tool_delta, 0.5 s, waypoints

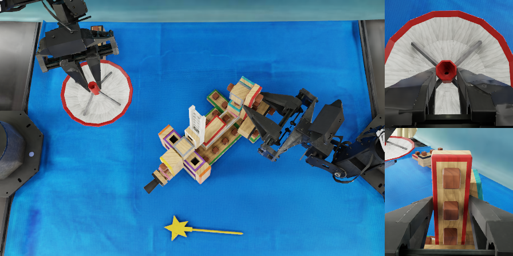R 113 647 255, -80 1 60, 60 -1 80, 31. L -223 653 299, 15 77 -62, -96 -5 -29, 18. Camera 791, -2 95 30, 100 2 0

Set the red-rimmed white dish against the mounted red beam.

R500500500500500500469 L571321446538496465482
